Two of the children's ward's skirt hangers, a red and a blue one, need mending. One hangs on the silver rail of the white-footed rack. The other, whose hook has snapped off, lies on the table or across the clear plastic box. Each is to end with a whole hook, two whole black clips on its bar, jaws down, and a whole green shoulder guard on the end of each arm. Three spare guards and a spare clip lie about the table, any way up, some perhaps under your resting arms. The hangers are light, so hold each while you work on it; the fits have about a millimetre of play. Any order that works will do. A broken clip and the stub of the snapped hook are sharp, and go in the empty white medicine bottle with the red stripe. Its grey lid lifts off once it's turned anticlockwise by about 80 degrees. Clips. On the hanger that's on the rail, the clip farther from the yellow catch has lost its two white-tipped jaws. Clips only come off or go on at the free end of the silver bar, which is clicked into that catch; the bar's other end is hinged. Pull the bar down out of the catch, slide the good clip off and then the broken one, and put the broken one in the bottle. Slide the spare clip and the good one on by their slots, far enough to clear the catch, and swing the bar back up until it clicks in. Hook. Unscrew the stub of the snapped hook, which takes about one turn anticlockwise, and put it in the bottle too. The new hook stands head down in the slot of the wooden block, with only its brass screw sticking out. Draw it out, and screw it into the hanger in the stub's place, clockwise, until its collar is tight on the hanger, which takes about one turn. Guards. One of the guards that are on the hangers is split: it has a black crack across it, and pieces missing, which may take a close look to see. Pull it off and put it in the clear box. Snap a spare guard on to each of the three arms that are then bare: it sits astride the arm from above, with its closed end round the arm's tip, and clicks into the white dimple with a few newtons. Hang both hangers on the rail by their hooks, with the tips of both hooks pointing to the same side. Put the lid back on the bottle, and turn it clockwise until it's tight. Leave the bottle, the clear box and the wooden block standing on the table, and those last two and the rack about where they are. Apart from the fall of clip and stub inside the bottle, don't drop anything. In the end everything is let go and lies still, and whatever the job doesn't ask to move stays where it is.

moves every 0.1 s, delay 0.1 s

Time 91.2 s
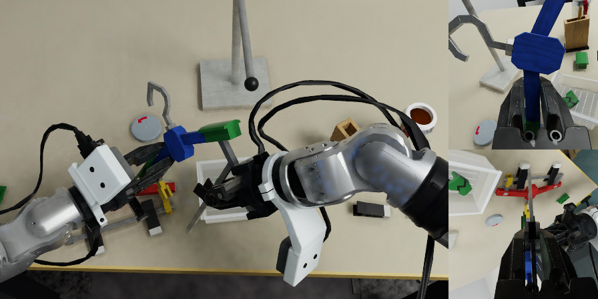C562 R494634299435575515434454441013e559598273 L484635318579511560557522421014e427603264

R484535490
R485533491
R488528492
R490523493
R494514495
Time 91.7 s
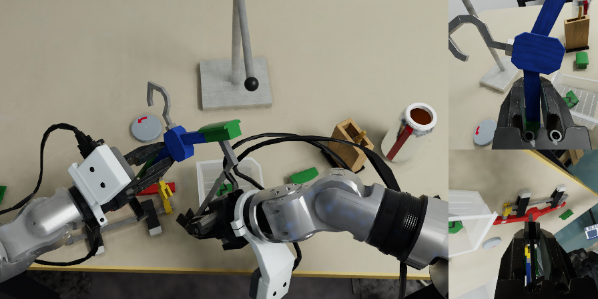C562 R488648295435575515433454441014e557608274 L484635318579511560557522421014e427603264

R495511496
R495510495
R494512495
R495510496
R496508497
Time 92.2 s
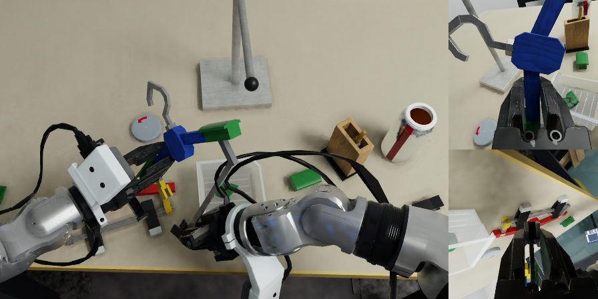C562 R486653294435575515434455441014e555612274 L484635318579510560557522421014e427603264

R497507498
R496507497
R496508497
R498506498
R499503499
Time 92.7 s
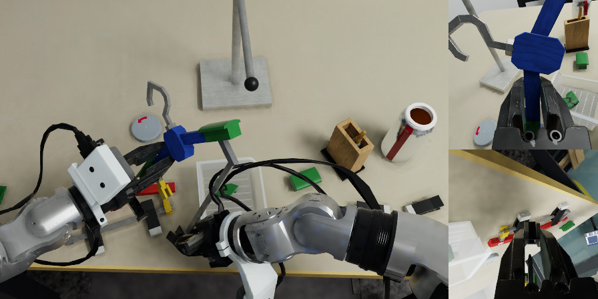C562 R485656293435575516434455441014e555613274 L484635318579510560557522421014e427602264

hold
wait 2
R501498498496503503490 L499495500
R502495497493507506490 L499488501
R506483498490512509490 L500483501
R508472499489514511490 L501481501
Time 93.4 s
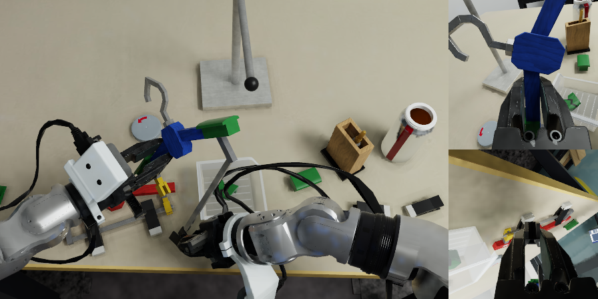C562 R486655293433573516431449448013e557614273 L484631319579510561558523421014e426600263

R511465500488515512490 L500478501
R511464500487515513490 L499476501
R511464500487515513490 L499476501498500499490
R511465500487514514490 L499476500497500498490
R512467501487515513490 L497475499496500496490
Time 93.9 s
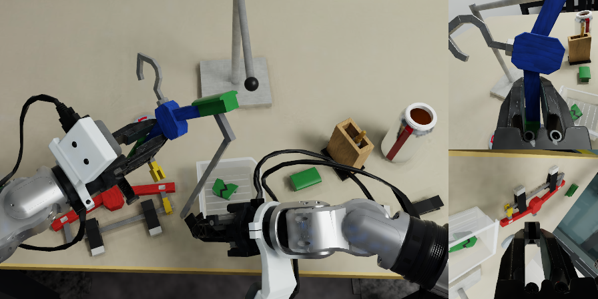C562 R492641294427564521432431475014e565610267 L483620320579510561558522421014e425594259

R514469502487515513490 L495474499496499495490
R515472504487515513490 L494475499495499493490
R516474505487515513490 L493475498495499493490
R516477507487515514490 L492476498494499492490
R517479507487514514490 L493477497494500492490
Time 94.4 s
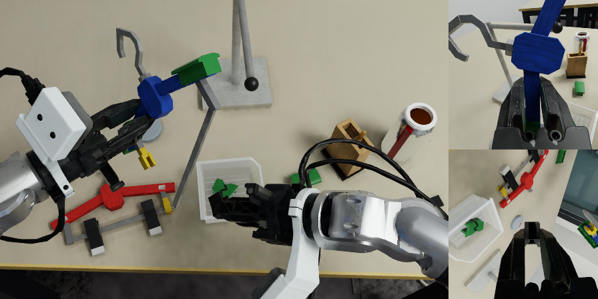C562 R500631297422556529442418504014e572606260 L480608319578506562561512422014e423590254

R519482509487515513490 L492479497493499492490
R520483511487515513490 L492480497494499492490
R522487513487516513490 L490482497494499492490
R523489514487516514490 L488485498494499492490
R524490514488516514490e506500487 L484492499494499492490
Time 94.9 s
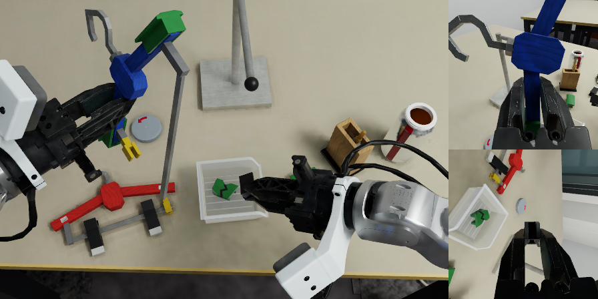C562 R509626302421549537461414532014e575603254 L475600318577502564564498423014e421589249

R524490515488516513490 L480499500494499492490
R524489515489516513490 L480510501496499495490
R525489516489516513490 L481518501497499497490
R526492516488516513490 L484523502
R526492517488516513490 L485522502
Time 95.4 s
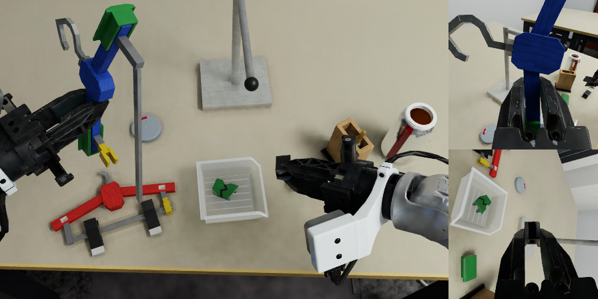C562 R520624308423543547486417554014e577602250 L468604317576501565564488424014e420591247

R527493517488516513490 L486523503501499501490e498512504
R528494517488517513490 L487523502e498514504
R529495517488517512490 L490519502503500501490
R530495517488517512490 L494513503505501500490
R530496517488517512490 L492519503503500500490
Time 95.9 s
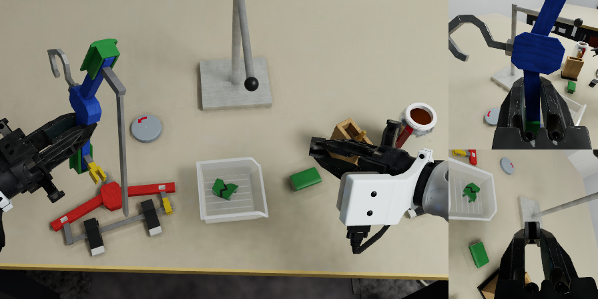C562 R531624315428540556514429569014e578602248 L462615318576501565565487425014e420595249

R531497517488517513490 L491524502
R531497517489517513490 L491525502501498501490
R531497517489517513490 L492525502
R531497517489517512490 L498525502503499503490
R531498517488517512490 L502525502504499505490e502520505
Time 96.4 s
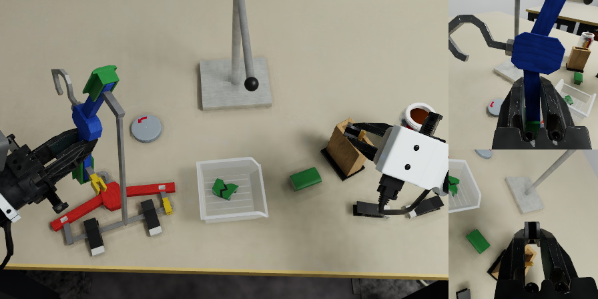C562 R544625322436541565542447574014e577602249 L460626319575501566565488425014e421601253

R531496517489517513490 L510520501505500508490e501517503
R531496516489517513490 L515511501507500509490
R531497516489517513490 L520502502508501509490
R531497516489517513490 L521505499507501509490
R531499516489517513490 L523505498506502509490
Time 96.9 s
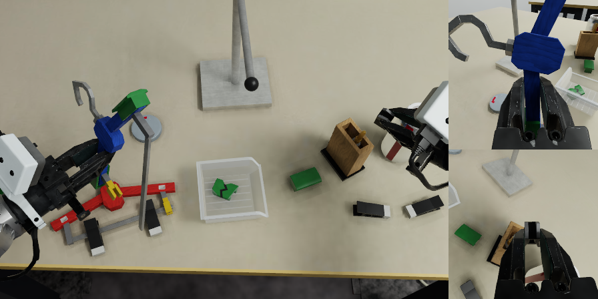C562 R556627329446544572566470569014e576603252 L466633319574504567567502425014e422605255

R532499515489517512490 L523505498505502509490
R523498509493511508490 L515504498503502506490
R521499508494510507490 L513505498502501506490
R519500507494509507490 L513505498502501506490
R519500509494510508490 L515504497503501506490
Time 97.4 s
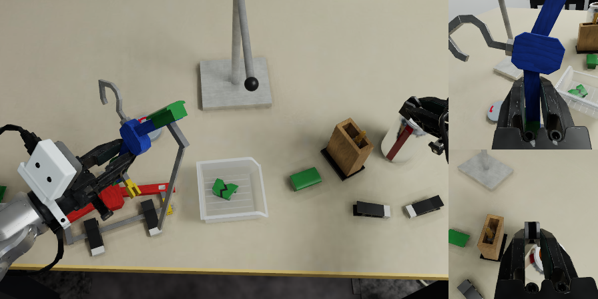C562 R565628334453547575580487558014e574604256 L473634319575507566565513425014e422605257

R516500505496508505490 L511504498502501504490
R512502504497506504490 L509503498501501503490
R509502503498504503490 L508502499501501503490
R508502504498504502490 L509502498501501503490
R509502503499503501490 L509503498501501503490
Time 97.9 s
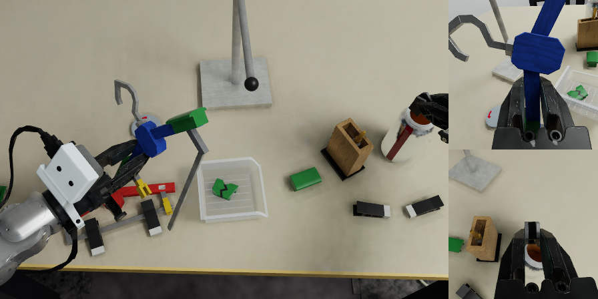C562 R570630336456549576586496552014e572605260 L476634319575509566564518425014e423605258

R508503502499503501490 L509503498502501503490
R508503502499503502490 L508503498502501503490
R506500503 L507502498501501503490
R504498502 L504501499
R503497501 L503502499
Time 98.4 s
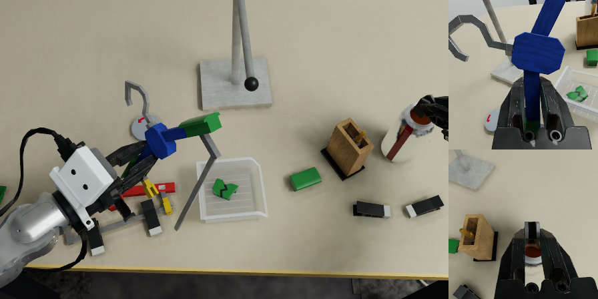C562 R572633336458550576588500548014e571606262 L479634319575510566563522425014e424605259

R502496500 L501502499
R502496500 L501502499
R502496500 L501502499
R502496501
R501497501
R501498500
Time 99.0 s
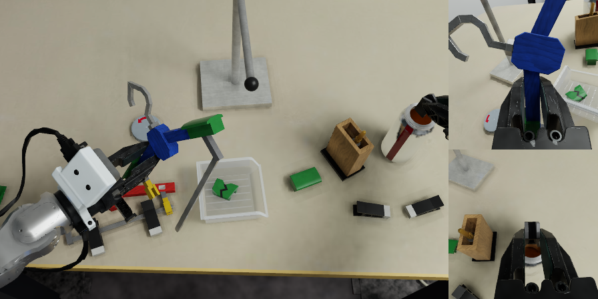C562 R572631337458549576587499549014e571605262 L479635319575511565562522425014e424605259

hold
hold
hold
hold
hold
hold
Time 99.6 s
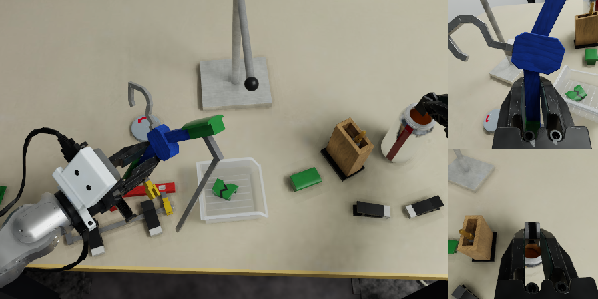C562 R572632336458549576587499549014e571606262 L479635319575511565562522425014e424605259

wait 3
R501505500
R501509500
R501510501
R500508501500501500490
R500508501
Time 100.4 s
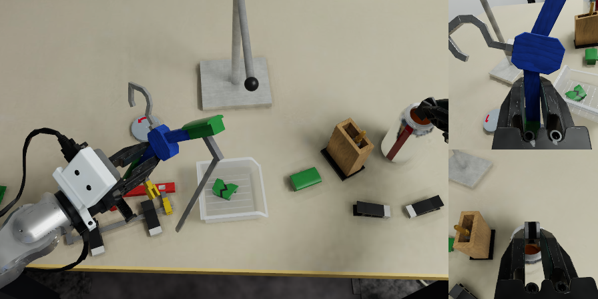C562 R573635336458549576588500548014e571607262 L479635319575511565562522425014e424605259

R499508501
R499508501
R499508501
R500505501
R499502501
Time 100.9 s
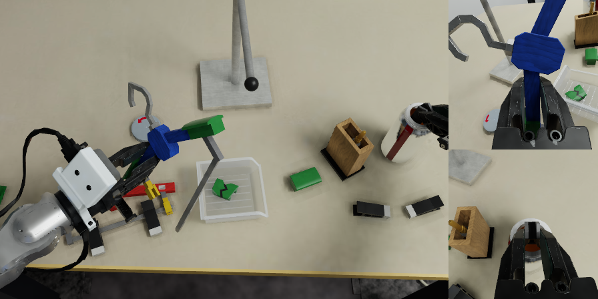C562 R573637336459549576588500548014e570608262 L479635319575511565562522425014e424605259

hold
hold
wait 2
R500500500500499499516
R500500500500499500516
R500500500500500500513
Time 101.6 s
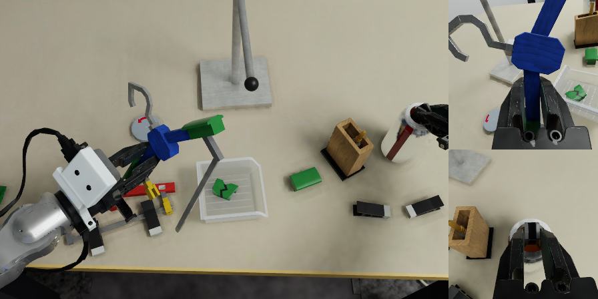C562 R573638336459550577588499548027e570608262 L479635319575511565562522425014e424605259

hold
hold
hold
hold
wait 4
R502488495499499499500
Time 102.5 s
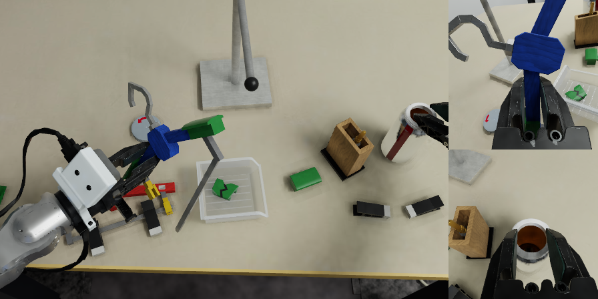C562 R573638336459550576588499548028e570607262 L479635319575511565562522425014e424605259

R504476490499498498500
R502478486497492493500
R496486487496487489500
R495498487493484485500
R498504486493484482500
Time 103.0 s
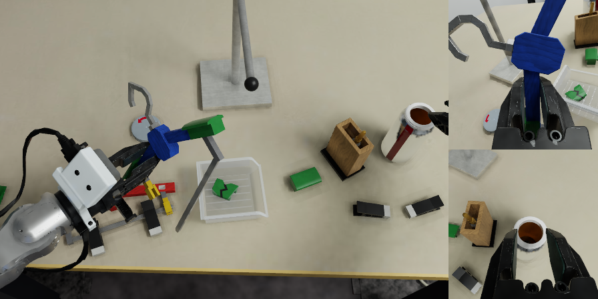C562 R574630332457557570581492557028e572603260 L479635319575511565562522425014e424605259

R498508487493484482510
R499509486493484482510
R499508486493484482506
R499509486492484482500
R498509486492484482500
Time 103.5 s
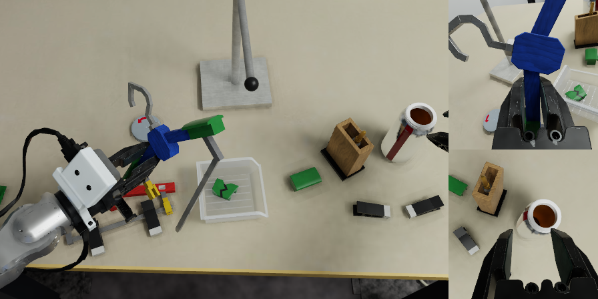C562 R572632327459574553562480576037e572600261 L479635319575511565562522425014e424605259

R497509486492484483500
R496510486492483483500
R497509486493483482500
R498509486493484482500
R498510486493484482500
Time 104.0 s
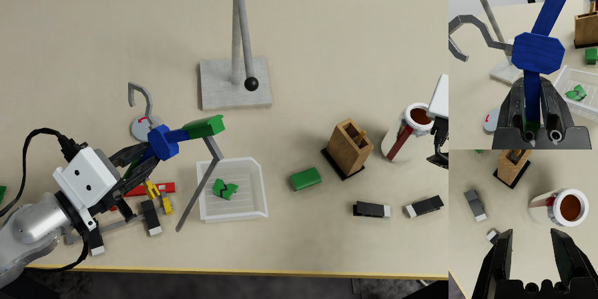C562 R571636321469588535537477590037e572598261 L479635319575511565562522425014e424605259

R498510487493484482500
R498510487493484482500
R499510487493484482500
R499510488493484482500
R500511490494484481500
